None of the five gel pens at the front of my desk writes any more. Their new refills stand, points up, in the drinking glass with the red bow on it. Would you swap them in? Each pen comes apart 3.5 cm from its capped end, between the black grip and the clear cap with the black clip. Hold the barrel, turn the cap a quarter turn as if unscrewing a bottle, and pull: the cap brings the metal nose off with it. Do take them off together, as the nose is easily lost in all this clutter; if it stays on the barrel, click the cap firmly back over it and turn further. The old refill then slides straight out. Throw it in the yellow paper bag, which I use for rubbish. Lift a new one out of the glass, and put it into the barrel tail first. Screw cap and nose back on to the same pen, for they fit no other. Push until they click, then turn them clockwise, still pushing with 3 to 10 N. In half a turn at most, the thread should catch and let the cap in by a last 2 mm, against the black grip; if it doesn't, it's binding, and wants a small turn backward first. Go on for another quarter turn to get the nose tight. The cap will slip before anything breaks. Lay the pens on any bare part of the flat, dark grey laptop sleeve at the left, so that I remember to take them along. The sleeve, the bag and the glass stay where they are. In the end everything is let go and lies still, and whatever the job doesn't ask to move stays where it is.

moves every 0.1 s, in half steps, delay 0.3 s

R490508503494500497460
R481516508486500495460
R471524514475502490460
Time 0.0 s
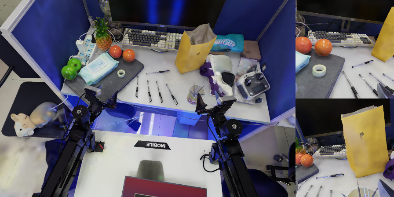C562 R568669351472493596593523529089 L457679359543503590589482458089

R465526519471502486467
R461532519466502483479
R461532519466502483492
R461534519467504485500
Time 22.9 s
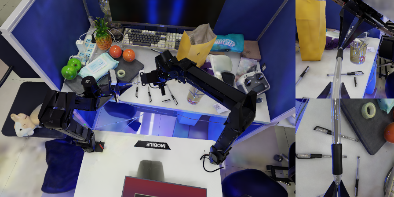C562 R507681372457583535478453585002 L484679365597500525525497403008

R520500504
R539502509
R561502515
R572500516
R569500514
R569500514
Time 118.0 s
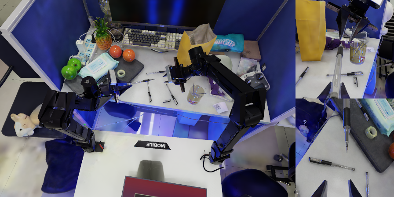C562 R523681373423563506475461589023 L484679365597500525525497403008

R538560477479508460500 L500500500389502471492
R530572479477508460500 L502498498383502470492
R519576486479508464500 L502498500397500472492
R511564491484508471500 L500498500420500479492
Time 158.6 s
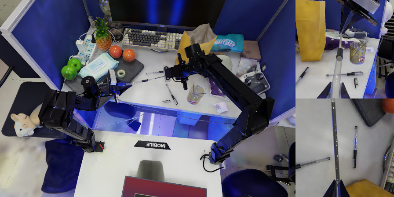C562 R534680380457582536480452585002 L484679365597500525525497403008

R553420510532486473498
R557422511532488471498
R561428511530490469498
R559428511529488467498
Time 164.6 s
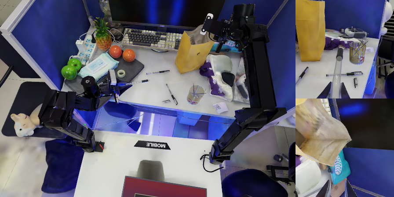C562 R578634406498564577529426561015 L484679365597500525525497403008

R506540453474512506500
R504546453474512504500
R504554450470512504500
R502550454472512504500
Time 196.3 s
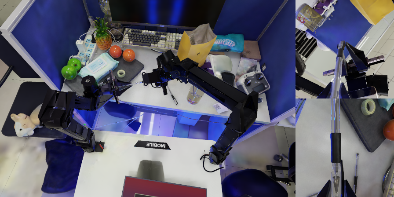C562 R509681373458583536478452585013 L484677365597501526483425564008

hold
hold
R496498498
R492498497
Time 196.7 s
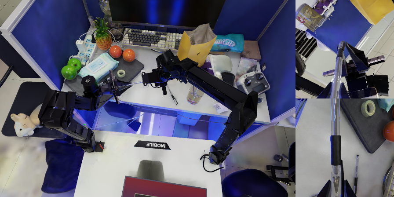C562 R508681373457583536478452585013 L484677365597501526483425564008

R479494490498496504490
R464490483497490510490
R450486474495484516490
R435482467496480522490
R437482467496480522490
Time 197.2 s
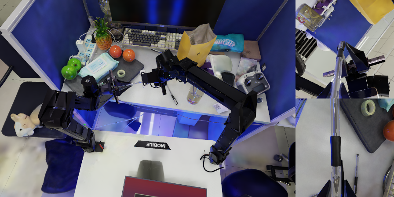C562 R508681373458583536478452585013 L483677365596501526483425564008

R435480467494478523490
R427478462494476527490
R426476460494474527490
R428476458494474527490
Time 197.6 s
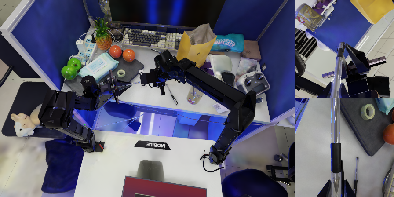C562 R506681373457583536478452585013 L483677365597500526483425563008

R428476458494474527490 L504500500
R428476458492474527490 L504500500
R430476458492474527490 L504500498
R439478461494478525490 L506500500
R443480465494480521490 L506500500
R449482468494482521490 L506500498
R453482470496482518490 L506500498
R460484473495484516490 L506500500
R464486475495486514490 L506500500
R466486477495486512490 L506500498
R466486475495486512490 L506500498
R464486477495486514490 L504500500
R464486477497486514490
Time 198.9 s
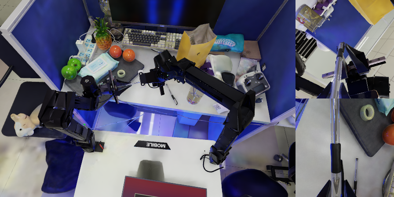C562 R506681373457583536478452585013 L483677365596501527483425564008

R464486477497486514490
R464486477497486514490
R464486477497486514490
R464486477497486514490
R464486477497486514490
R460484475497484516490 L504500500541500511492
R454482472497484516490 L504500500584500521492
R454482472495482516490 L504500500578500520492
R455484472495484516490 L504498500590500523492
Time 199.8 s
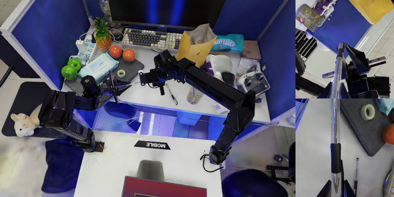C562 R506681373457583536478452585013 L483677365596501526484423561008

R455484470495484516490 L504500500609500529492
R455486472495484516490 L504500500629500533492
R455486472495482516490 L504498500633500535492
R455486470495482516490 L504498500635502535492
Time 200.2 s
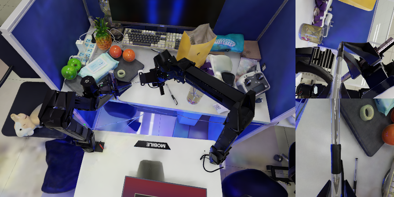C562 R505681373457583536478451585013 L483678364596500526498400507008

R455486470493482517490 L504498500637502535492
R457486469493482517490 L504496498638502537492
R457488469493482517490 L504496498638502537492
R457488469493482517490 L506496498592502524492
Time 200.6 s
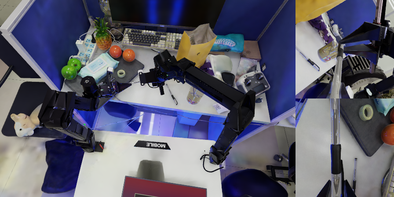C562 R505680373457582537478451584013 L483679365596500526516420443008

R457488469493484517490 L506496498547502510492
R457488469493484517490 L506496498516502503492
R457488469493484517490 L506496496508504501492
R457488469493484517490 L506496496506504501492
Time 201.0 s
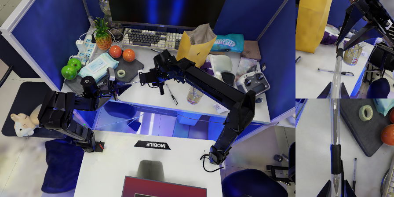C562 R505680373457582537478451584013 L483680365596500527526476406008

R457488469493484517490 L506496496506504500492
R457488469493484517490 L506496496
R457488469493484517490 L506494496
R457488469493482517490 L506494496
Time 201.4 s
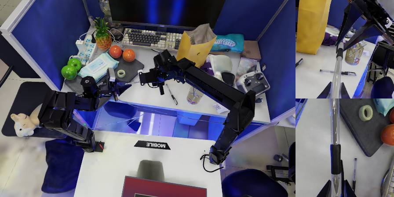C562 R505680373457582537478451584013 L483680366596500527526478406008

R457488469493482517490 L506494496
R457488469493484517490 L506494496549502512492
R457488469491484515490 L506494496596502526492
R457488469491484515490 L506496496627504534492
R457490469491484515490 L506498496635504535492
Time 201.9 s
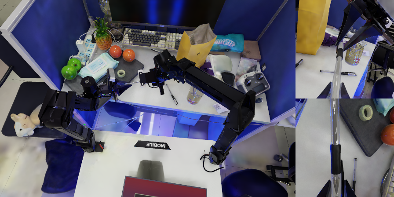C562 R505680373457582537478451584013 L483680366596500527526485405008

R457490469493484517490 L506498496635504535492
R457488471493484517490 L506496496638504537492
R457488471493484517490 L505498494636504537492
R457488471493484517490 L506498496636504537492
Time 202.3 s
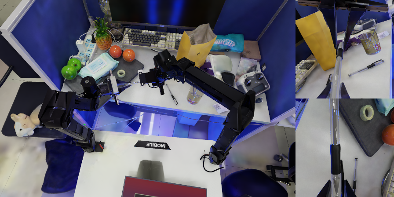C562 R505680373457583536478452585013 L482680366596500527523551417008

R457486471493486517490 L506498496588504523492
R458486473494486519490 L506498496543504510492
R456486474494486519490 L506500496512502503492
R456486474494486519490 L506498496506502501492
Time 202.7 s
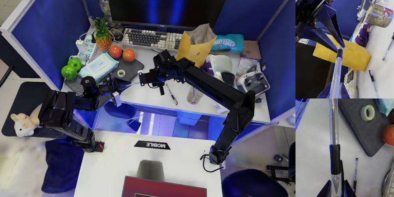C562 R505680372458583536477452584013 L482679367596501526505597478008

R456486474494486519490 L506500496
R456486474494486519490 L506500496
R458486473494486519490 L506500496
R458486473494486519490 L506500496
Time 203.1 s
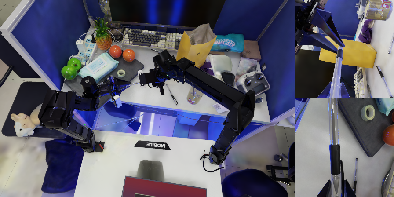C562 R505680372458583536477452584013 L482679367596501526502599489008

R479492486497494508514 L506500496
R500500498500500500511 L506500496
R512496499500500500508 L506500496459502489492
R531492509 L498502502414500479492
R541490509 L496502502387500471492
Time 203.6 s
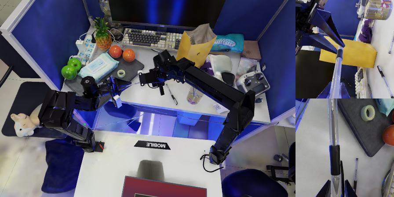C562 R504680371456583534476452585024 L483678366597501525502600491008

R539486505 L498502500381500470492
R538488503 L498502500379500468492
R538488501 L498504500377500468492
R538490501 L498504500379500470492
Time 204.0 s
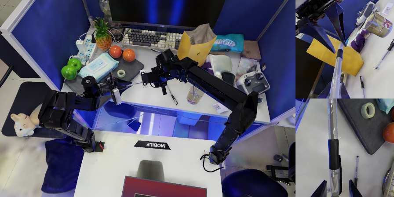C562 R509679373457583535477452585024 L484679366597500525515579440008

R538488501 L498504500379500470492
R537494507 L482510503416494483492
R535500513498500498500 L469514509456488498492
R531520532495504492500 L449524514479482512492
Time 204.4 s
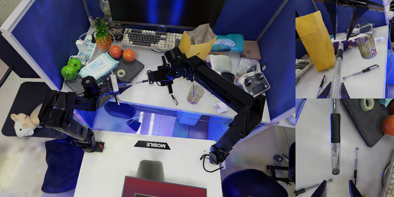C562 R515677373457583535478452585024 L484679365597500525524525406008

R526536548491506489500 L437532517483478517492
R520536543493504489500 L449528512485484515492
R522536544493506487500 L456528508487486513492
R522538552493506487500 L453526510489484513492
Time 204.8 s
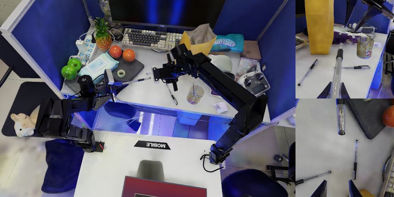C562 R521679377459585534478455586024 L477681367594506533534498406008

R523548560491508485500 L447526512489482515492
R523534538493506489500 L462520507491488511492
R519530539495506488500 L464520507491488511492
R520534549493506487500 L457520510491486513492
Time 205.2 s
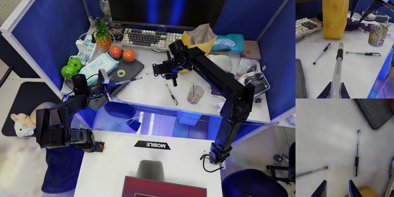C562 R524688388468590530479463590024 L467685370588519544545495411008

R525548558491508485500 L447522512489482515492
R525536536491506487500 L464518505491488509492
R523530536493506489500 L464520505491488509492
R522534546493506487500 L455520510491484511492
